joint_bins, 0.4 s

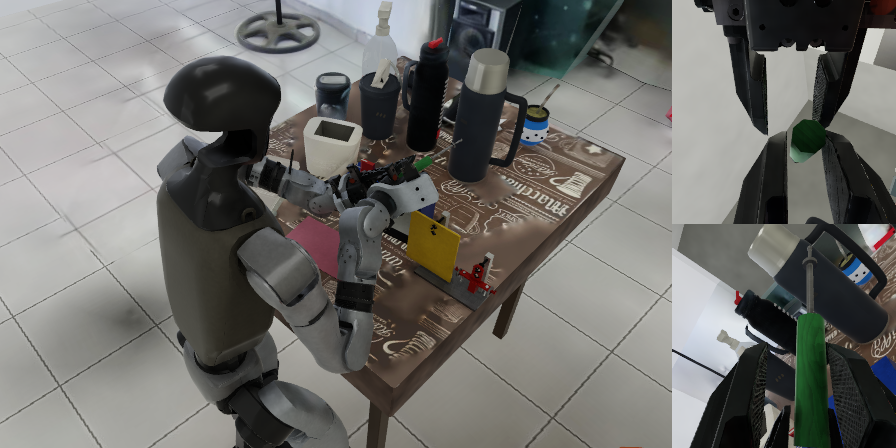R joints -25 -18 17 -39 79 8 -47, 338 -52 232, 95 30 2, 19 -55 -81, 29. L joints -51 38 -64 7 30 -11 48, 316 -37 207, 47 -69 55, 16 -55 -82, 16. Camera -240 -574 864, 43 56 -71, 79 -61 0

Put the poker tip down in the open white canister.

135 126 129 118 126 128 125 93 128 128 128 128 128 128 128 0
